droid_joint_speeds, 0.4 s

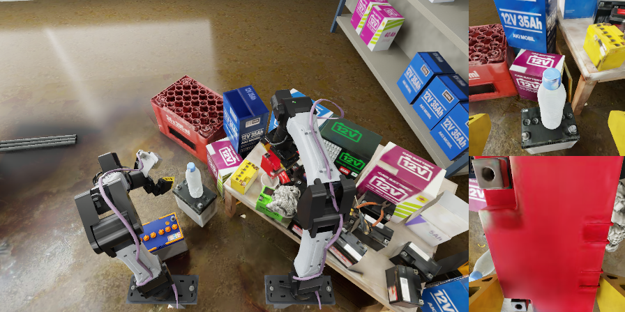R joints 10 109 113 -88 -1 63, 362 -139 286, 9 4 -100, -79 -61 -10, 67. L joints 29 100 52 -17 60 60, 368 248 176, 60 -66 -45, -73 -68 1, 93. Camera -123 14 989, 57 -2 -82, 0 -100 2

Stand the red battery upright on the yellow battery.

[0.23, 0.27, 0.32, -0.06, -0.01, -0.07, 0.73, 0.00, 0.00, 0.00, 0.00, 0.00, 0.00, 0.00]
